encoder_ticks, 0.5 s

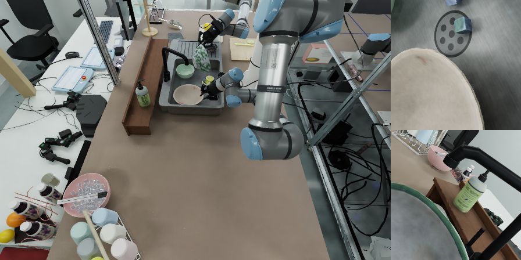R joints 14 -76 109 -20 63 -14, 396 -71 263, 65 66 -37, 73 -40 56, 7. L joints -12 -97 -111 -130 -68 38, 353 196 90, 53 -27 -80, -71 36 -60, 28. Camera 378 1117 1003, 2 -58 -81, -100 -4 1
2203,1181,3290,1820,2762,1890,7,1912,940,788,570,1280,2481,28

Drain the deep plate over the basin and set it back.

2203,1181,3290,1820,2762,1890,0,1912,923,842,533,1281,2480,28
